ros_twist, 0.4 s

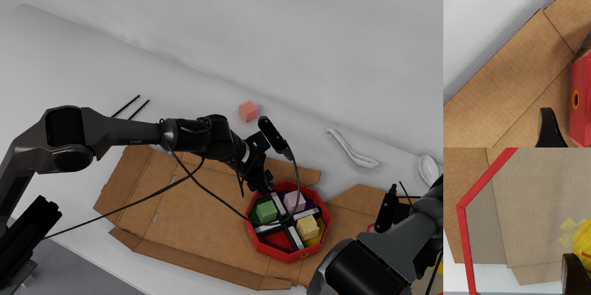R 326 -417 118, 4 -1 -100, 100 5 4, 24. L 387 -91 77, 39 -31 -87, -62 -78 0, 43. Camera -201 -297 984, 54 28 -79, 46 -89 0

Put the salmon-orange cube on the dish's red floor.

right_twist: {linear: {x: 0.000, y: 0.000, z: 0.000}, angular: {x: 0.00, y: 0.00, z: 0.00}}
right_gripper: {position: 0.010}
left_twist: {linear: {x: 0.095, y: 0.065, z: 0.004}, angular: {x: -0.01, y: -0.03, z: 0.09}}
left_gripper: {position: 0.044}
